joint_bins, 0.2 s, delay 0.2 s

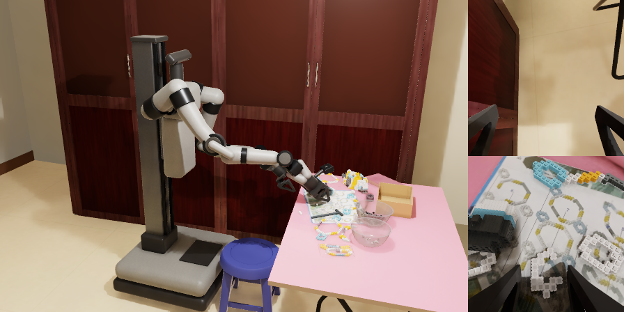R joints -32 -1 -13 -60 -7 38 -34, 711 -46 20, 53 45 -71, 64 -77 -1, 42. L joints 21 16 4 -117 -3 45 -2, 518 279 -88, 73 14 -67, 1 -98 -20, 89. Torso joints 400. Base. Camera 940 -1771 820, -32 88 -34, 94 34 0

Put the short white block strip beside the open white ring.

136 150 126 85 142 150 132 120 128 128 128 128 128 128 128 253 128 128 128 128
